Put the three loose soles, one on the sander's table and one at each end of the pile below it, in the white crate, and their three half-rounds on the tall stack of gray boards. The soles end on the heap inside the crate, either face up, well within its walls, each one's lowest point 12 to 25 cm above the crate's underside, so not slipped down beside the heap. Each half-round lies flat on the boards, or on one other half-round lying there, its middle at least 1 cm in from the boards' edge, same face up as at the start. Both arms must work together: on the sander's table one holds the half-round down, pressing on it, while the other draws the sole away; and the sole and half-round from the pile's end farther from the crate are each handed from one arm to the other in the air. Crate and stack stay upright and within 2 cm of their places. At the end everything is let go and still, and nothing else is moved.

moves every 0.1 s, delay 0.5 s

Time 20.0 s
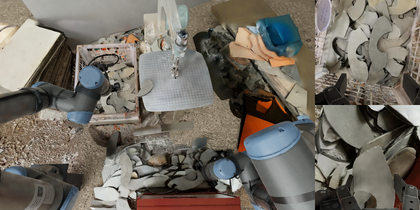C568 R565768254493600496554500416060 L443705350491595530596500527080

R495454504499499502490 L496480460497515501500
R494444505499498503490 L495477451497518501500
R491432506499498504490 L495471439497522501500
R488428508499498504490 L496469435497524502500
R481425508498498504490 L500467431497525502505
R476426507498497505490 L504467432496526502505
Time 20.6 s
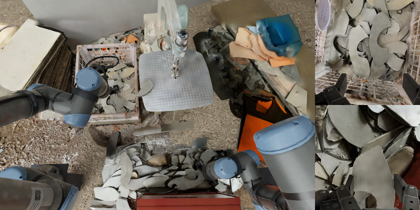C568 R564762255493600496554500416060 L442703345493596529598501520080

R468430507498497505490 L510468432496527502506
R464432507499497505490 L513468432496527502500
R455437508499498504490 L520469434496528501500
R451440508498498504490 L525469435496528501500
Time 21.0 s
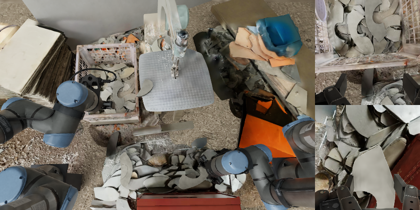C568 R561738258489599494556502417060 L440692323499597526600504493080

R444447507498497504490 L533471438496529502500
R441449507498497505490 L537472439496529502500
R437456506499497504490 L543475444495529502500
R436460507499498504490 L546476446495528502500
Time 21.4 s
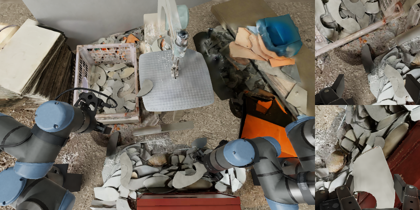C568 R550713261483598492559503419060 L444681298504598520591505459085

R438465505499498503490 L548479453496526502500
R443468506499498503490 L547482458497523502500
R454474504499498503490 L538487469497518501500
R463480504 L531490475498514501500
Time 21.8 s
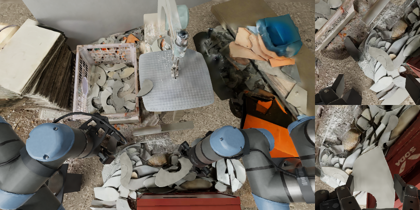C568 R529693264478597489561505421059 L455670275508599513570504429086

R481490501 L515495487499507501500
R492495500 L507498494500503501500
hold
hold
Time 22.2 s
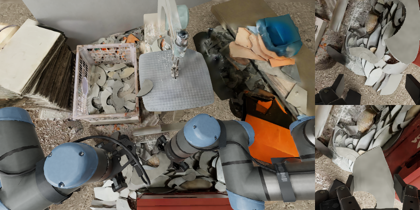C568 R507681266475596488563507423059 L472663258508600505544501410086

hold
hold
L501511501
L502522502500501499500
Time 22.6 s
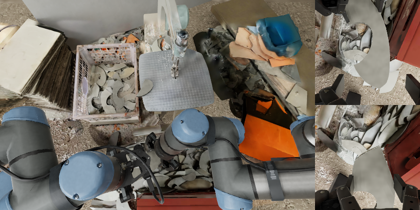C568 R500677267473596487563507423059 L478661253508600503536500407086

L502528503
L502525503
L501520502
L500518501
L500511500499501500460
L500506500499501500460
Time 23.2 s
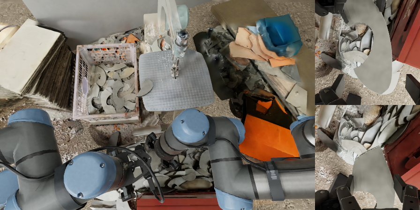C568 R500677267473596487563507423059 L479665254508600504535500406086

L500501500500500500460
L499501500500499501460
L499501500500499501460
L499501500500500501460
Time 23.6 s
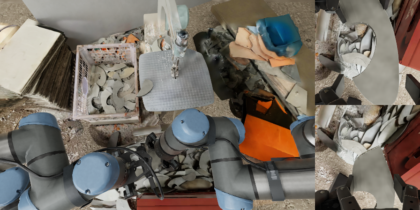C568 R501677267473596487563507423059 L479672254509600503535500406085

R500500500500500500521 L499501500500500500460
R500499500500500500521
R500499500500500500521
R500499501500500500516
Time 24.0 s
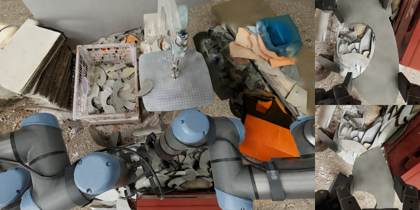C568 R501677267473596487563507423059 L479673254509600503535500406065

hold
hold
hold
R506490505
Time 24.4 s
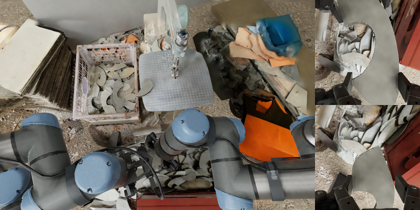C568 R501677267473596487563507423070 L479673254508600503535500406065

R513480510
R526478513499501501500 L488502504501497500490
R534485513 L476504507501494499490
R541496510498503501500 L457508514502490499490
R541502507498504501500 L447510518502487499490
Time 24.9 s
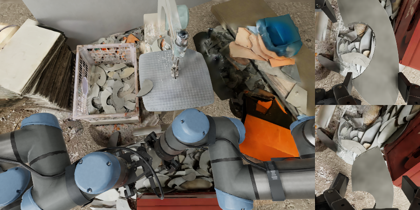C568 R501676267474596487563507423080 L479673254508600503535500406065

R542509504498505501494 L438513528503484499490
R541511502498504501494 L437514535503482498490
R539517498497505501492 L441515547503480498490
R536522495497505502500 L447516553503480497490
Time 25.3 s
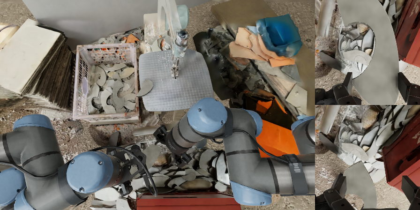C568 R510670271473595486563507422080 L474674256509600504539500408065

R531528491497505501500 L458516562503480498490
R527530487498504501500 L466517566503481498490
R523533484498504501500 L478516572503481498490
R521535483498503501500 L484517573503482498490
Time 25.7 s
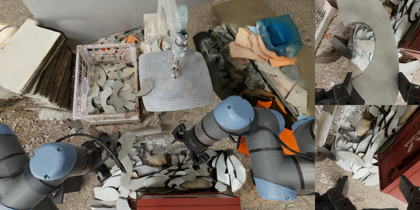C568 R526673272471594485558506419074 L452679267509599509557502418065

R518536483498503501494 L492516575503483498490
R517537483498504501494 L495515575502483498490
R516538483498504501492 L498514577502483498490
R515539485498504501500 L499514577502483499490
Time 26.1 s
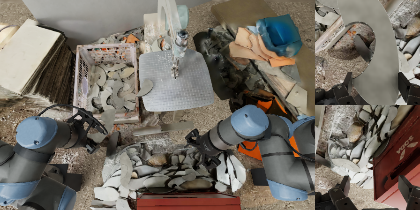C568 R537683268468593484553504415072 L437685290509598516576503435065

R513540487498504501500 L499515577503484499490
R512541488498504501500 L499514576503484498490
R511543489498503500500 L499515576503484498490
R510543490 L499515577502483498490
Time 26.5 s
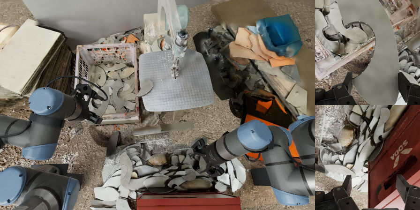C568 R543695262466592483549502413066 L434690318508597521588503453065

R509543492 L499522574502482498490
R508543493 L499529572503481498490
R507544495 L499546558502486499490
R506544495 L499559546501492500490
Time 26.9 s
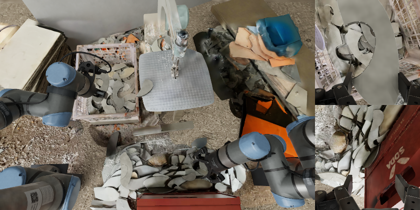C568 R548710257463591482545500411064 L434696346505596526596502473065

R505544497 L500571524
R504545497 L500575513
R503545498 L500574502
R502545498 L500571500
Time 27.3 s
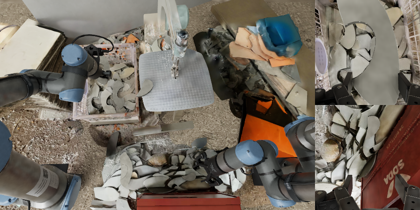C568 R551725254463591481544500410064 L434704373501595530600500495065

R502544498 L500557499
R503544498 L500545500
R503541498 L500530500
R503538499 L500524500
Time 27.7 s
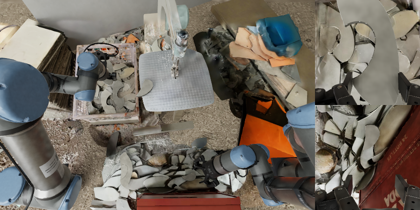C568 R552741253463591482544500410064 L434729382500595531600500500065

R501523499 L500513500
R501510500 L500506501
hold
hold
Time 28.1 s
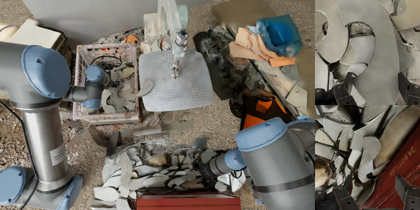C568 R553757252463591482544500410064 L434749382500595531600500499065

hold
hold
L500500499500499500520
L500500499500499500520
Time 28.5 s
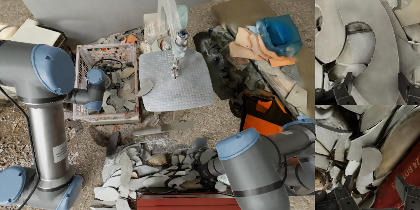C568 R553765251464591482544500410064 L434754382500595531600500499065

L500500499500500500520
L500499500500501500515
hold
hold
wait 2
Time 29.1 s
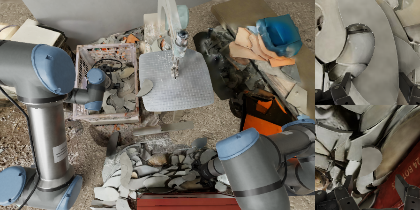C568 R553765252463591482544500410064 L434754382499595530600500500075

R500511500501500499495 L501487500
R501522500501500498495 L501475500
R500527500501500498494 L500463500
R500524500 L500461500
R500519500 L500458498
R500517500 L501458497
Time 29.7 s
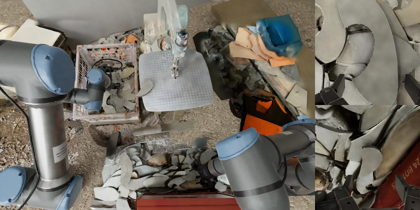C568 R553765252464591482544500410064 L434753382500595530600500500084

R499510500500500500460 L501458493
R499505499500500500460 L501459492
R499500500500500500460 L501460488
R500500500500500500460 L501461487
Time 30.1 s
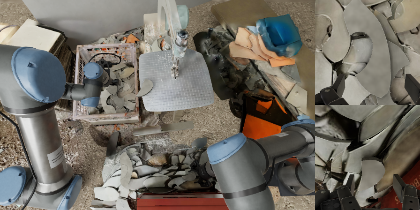C568 R554774252465592483544500410058 L434741382500595530600500500084

R500489500500500500461 L502462484
R500478500500500500460 L501462484
R499469499500500500460 L501465484
R499469499 L501468485
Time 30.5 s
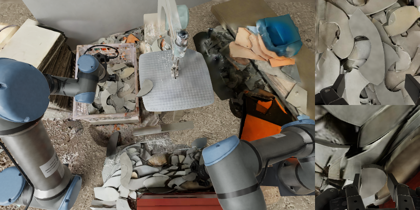C568 R554777252465592483544500410041 L434726379500595530600500500084

R499479500 L501481490
R500491500 L501492496
hold
hold
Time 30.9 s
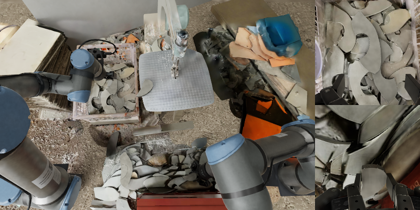C568 R554772252466592483544500410039 L435712374500595530600500500084

hold
hold
R499487501500500501490 L501496489500502500500
R497475502500499502490 L501492477500505500500
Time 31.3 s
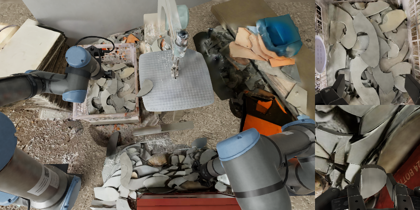C568 R554766252466592483544500410039 L435705371500595530600500500084

R495457504499499504490 L501485459500510499500
R494450505498498505490 L501482450501513499500
R493443506498498506490 L502477439501515499492
R492443505498498506490 L502476434501516500492
R489443505498499506490 L503474430500517500488
R487443505498498506490 L503474430501517500500
R482444505498498506490 L506474430501517499492
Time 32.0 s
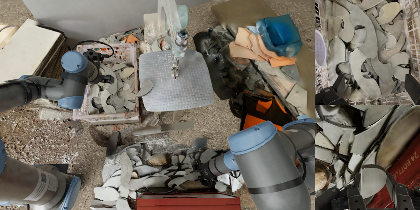C568 R553756253463591482545501411039 L435702361503595530600500492084

R480445504498498507490 L508474431501518499500
R475446503498498507490 L513474432500518500492
R473447503498498507490 L517474432501518500500
R469449502498498506490 L523475434501518500492
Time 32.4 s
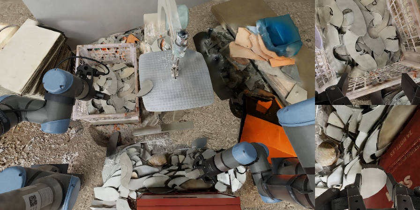C568 R550735255457588479547502412039 L435693337509595530596500472074

R467451502498498506490 L526475435501519499495
R463454501498498506490 L532475438500520500500
R460456501498498507490 L535475440500519499500
R457459500498498507490 L541476443501519500500
